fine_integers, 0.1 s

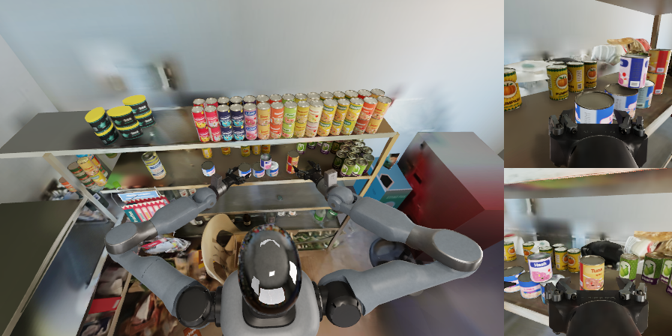R 605 -223 121, 91 34 -25, 35 -94 0, 82. L 660 63 32, 75 -61 -25, -63 -77 0, 75. Camera -127 27 923, 67 0 -74, -4 -100 -3
60498,-22256,12083,-22930,-4129,-17711,8208,65987,6297,3173,20755,-7455,16057,7543

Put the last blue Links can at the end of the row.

60511,-22257,12070,-22939,-4112,-17711,8322,65805,6373,2803,20834,-7430,15920,7764
